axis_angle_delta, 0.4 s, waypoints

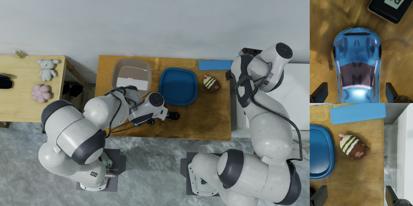R 438 -413 253, 0 14 -99, -3 -99 -14, 88. L 271 39 31, -7 16 -98, -89 -45 -1, 88. Camera 69 -19 1358, 21 0 -98, 4 -100 0

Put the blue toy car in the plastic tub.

right position: 0.0 0.0 0.0; rotation: 0.39 0.06 0.92 0.3; gripper: 8.8
left position: 0.0 -0.4 -0.8; rotation: -0.74 0.18 0.64 0.5; gripper: 7.5
